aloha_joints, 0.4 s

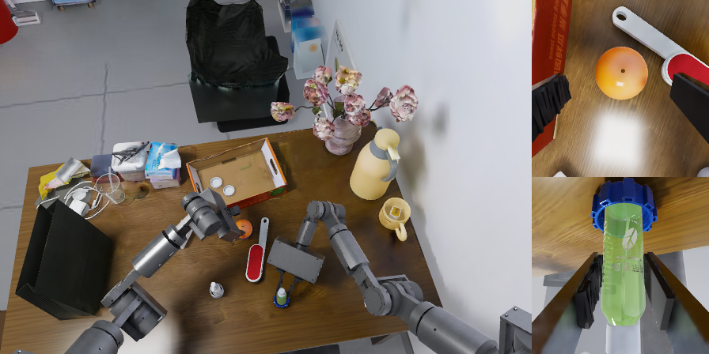R joints 138 -98 -69 -29 9 113 50, 328 -44 64, -67 39 -63, -50 -86 0, 30. L joints 39 89 -46 -63 -34 87 12, 566 92 113, 15 -34 -93, -92 -39 0, 77. Camera 18 10 1381, 49 -2 -87, -8 -100 -2
[0.676, 1.560, -0.806, -1.096, -0.594, 1.511, 0.202, 0.81, 2.417, -1.716, -1.200, -0.514, 0.150, 1.976, 0.873, 0.31]

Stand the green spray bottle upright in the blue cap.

[0.676, 1.560, -0.806, -1.096, -0.594, 1.511, 0.202, 0.82, 2.416, -1.716, -1.199, -0.514, 0.150, 1.976, 0.869, 0.58]
